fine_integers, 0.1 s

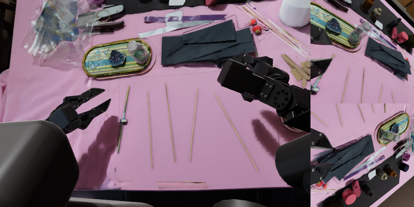R 364 -206 181, 53 46 -72, 83 -43 34, 28. L 301 168 108, 60 -44 -67, -79 -49 -38, 28. Camera 113 -213 894, 21 27 -94, 6 -96 -26
36352,-20559,18133,-23302,-16275,-11483,2838,30103,16821,10788,23564,-15653,12656,2817

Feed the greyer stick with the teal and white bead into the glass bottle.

36241,-17910,16074,-21991,-18513,-10745,2732,30775,16058,10176,22242,-18038,12087,2694
